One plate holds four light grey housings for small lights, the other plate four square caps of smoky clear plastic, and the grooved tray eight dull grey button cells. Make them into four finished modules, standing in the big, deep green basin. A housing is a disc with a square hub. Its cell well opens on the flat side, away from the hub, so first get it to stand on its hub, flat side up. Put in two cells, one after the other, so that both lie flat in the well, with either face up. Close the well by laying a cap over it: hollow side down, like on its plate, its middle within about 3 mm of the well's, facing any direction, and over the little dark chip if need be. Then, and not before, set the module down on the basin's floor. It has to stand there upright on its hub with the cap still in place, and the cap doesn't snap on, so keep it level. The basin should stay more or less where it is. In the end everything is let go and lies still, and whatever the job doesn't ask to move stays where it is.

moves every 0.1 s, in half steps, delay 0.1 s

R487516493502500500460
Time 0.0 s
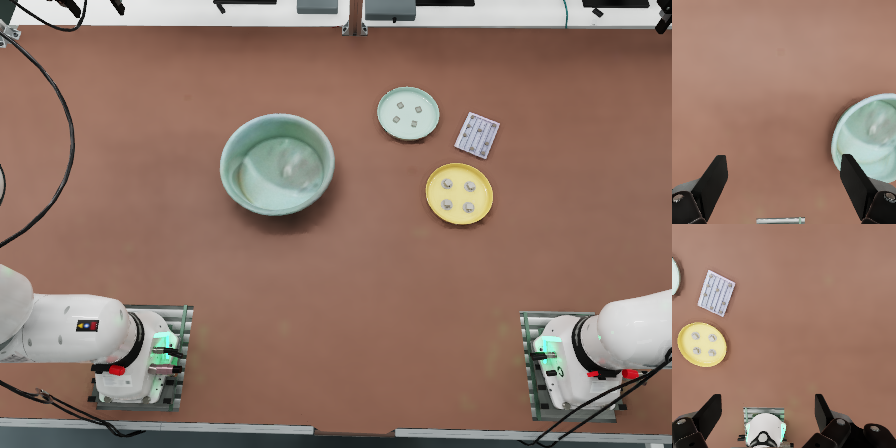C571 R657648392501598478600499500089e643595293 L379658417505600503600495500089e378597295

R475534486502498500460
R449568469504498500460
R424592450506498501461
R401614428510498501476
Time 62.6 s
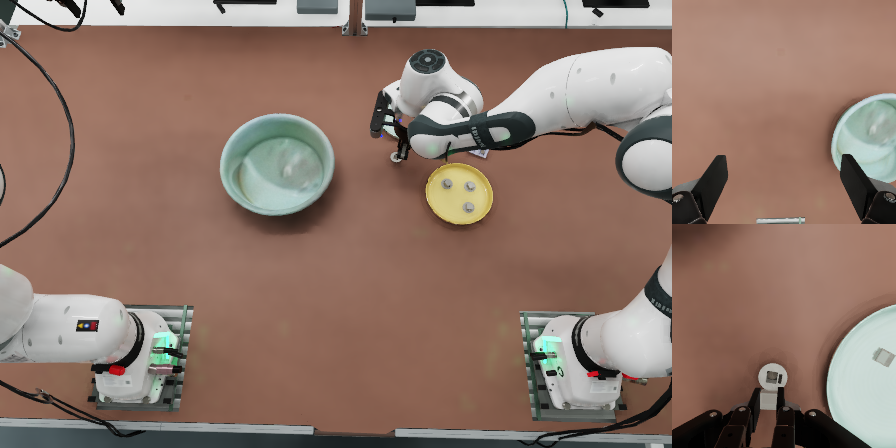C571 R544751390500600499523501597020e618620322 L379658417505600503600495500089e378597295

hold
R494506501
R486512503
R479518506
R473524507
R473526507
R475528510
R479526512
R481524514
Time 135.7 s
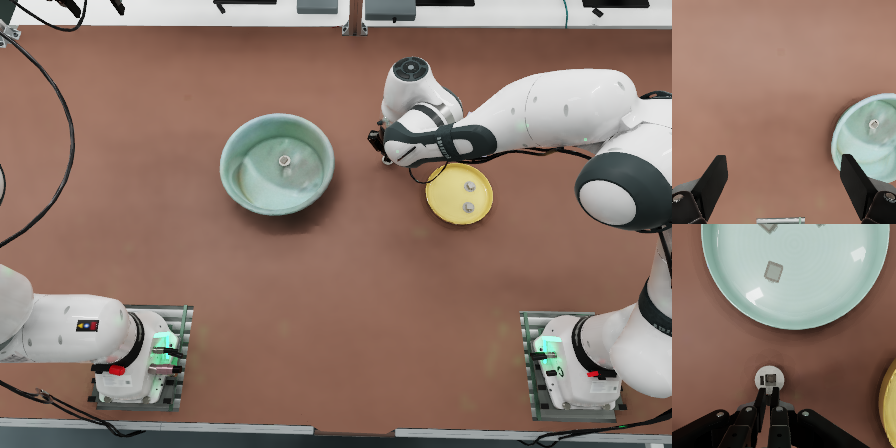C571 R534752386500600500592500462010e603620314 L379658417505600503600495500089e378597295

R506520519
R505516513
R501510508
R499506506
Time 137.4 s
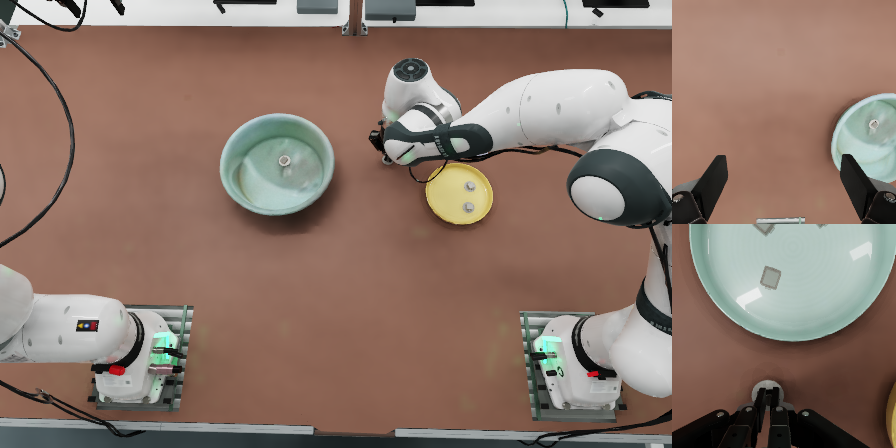C571 R535756389501600500592499461010e603623316 L379658417505600503600495500089e378597295

hold
hold
hold
hold
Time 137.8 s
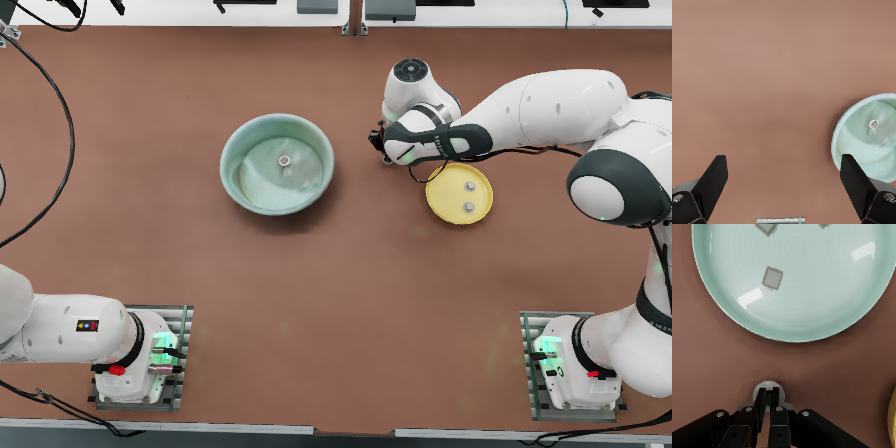C571 R535756389500600500592500461010e603623316 L379658417505600503600495500089e378597295

hold
hold
hold
hold
R500500498500500500518
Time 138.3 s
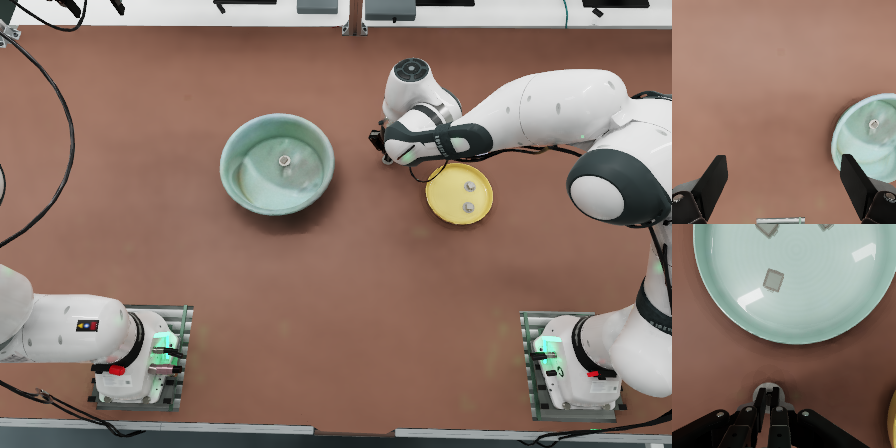C571 R535756389500600500592500462010e603623316 L379658417505600503600495500089e378597295

R500500498500500500518
R500500498500500500518
R500500498500500500510
hold
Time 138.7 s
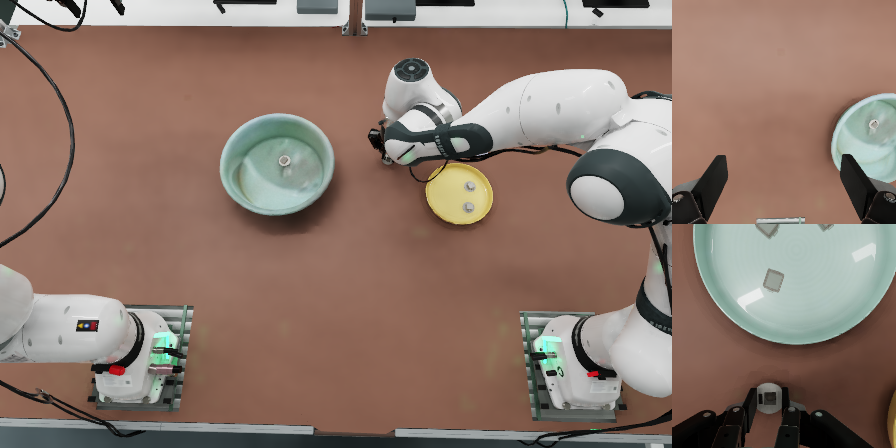C571 R535756389500600500592500462028e603623316 L379658417505600503600495500089e378597295

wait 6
R500484498500484500500
R500470498500468500500
R510456521500446500500
R520444540498432500500
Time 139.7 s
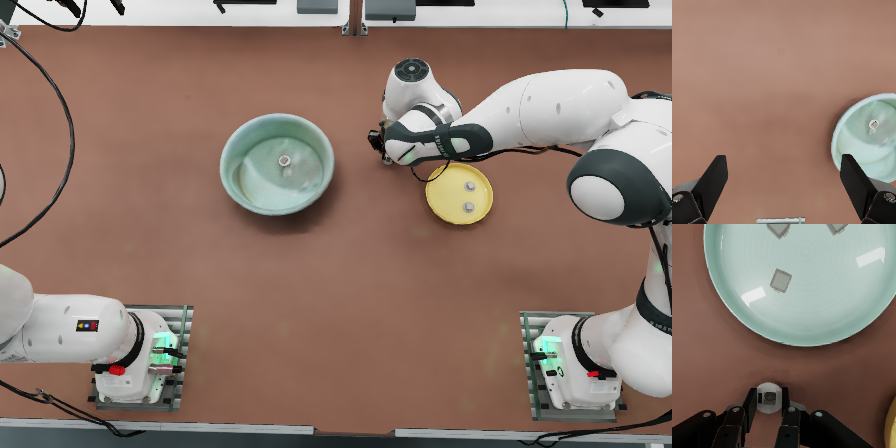C571 R535755389500600501596500471028e603623316 L379658417505600503600495500089e378597295

R537448574498418498500
R549458599498412498500
R550474607498408498505
R544490607498406498505
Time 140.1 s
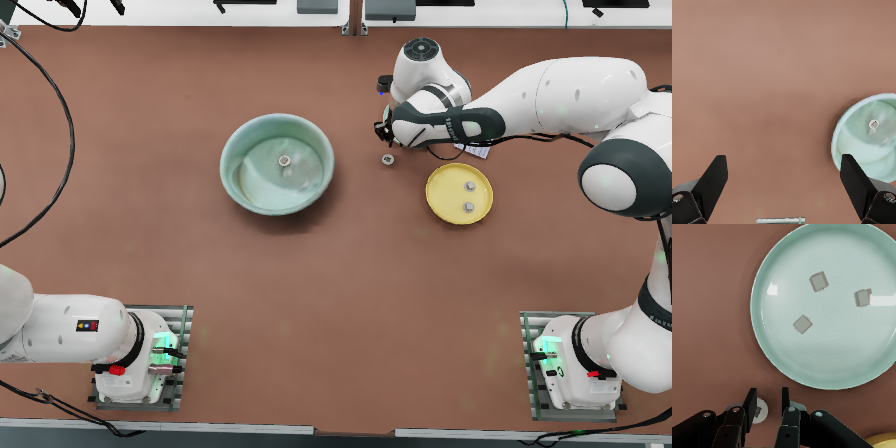C571 R541749399500600501599500513028e607623319 L379658417505600503600495500089e378597295

R529510593496408500505
R518520580496412500500
R506528557496424500500
R500530540496436500500
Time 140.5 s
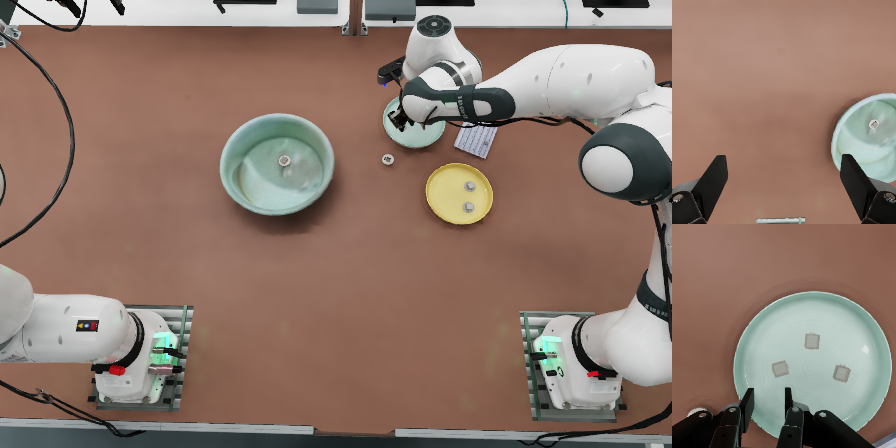C571 R548749412500600501582499557033e612628325 L379658417505600503600495500089e378597295

R496520524498458500500
R494508516498478500500
R495496512498492500500
R497490510
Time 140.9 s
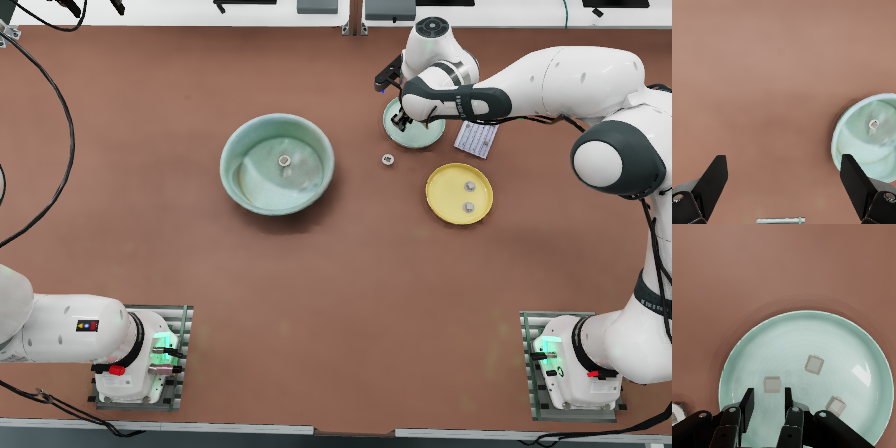C571 R548753415500600501567500574033e612633328 L379658417505600503600495500089e378597295

R497490510
R499492508
R501494506
R501494506
R501494506
R501494506
R501494506
R501494506
